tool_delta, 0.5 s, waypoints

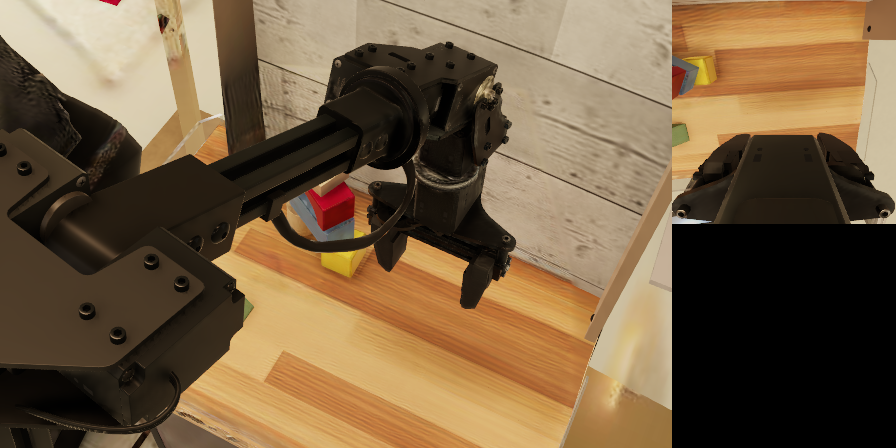R 66 511 310, 1 99 -12, 86 -7 -51, 51. Camera 636, 0 83 56, 100 0 0

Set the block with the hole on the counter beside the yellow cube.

R546389476507509532500
